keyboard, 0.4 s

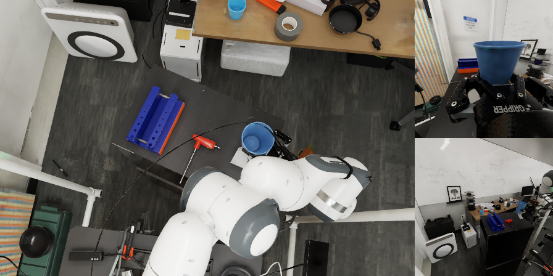R 132 1133 265, -81 0 59, 59 -1 81, 74. Camera 1257, 0 97 23, 100 0 0

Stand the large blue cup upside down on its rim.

> x41
